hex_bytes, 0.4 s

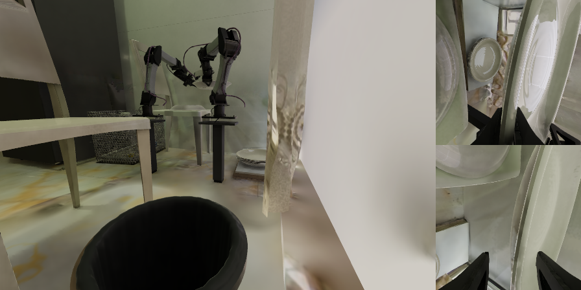R -66 -160 1331, 8 59 81, 5 -81 58, 40. L -179 -154 1492, 83 54 -8, 54 -84 -3, 7. Camera 456, 0 23 97, 100 0 0

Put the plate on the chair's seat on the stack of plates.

7FF7FE81481C8037EFFFF800800800800800800FFF
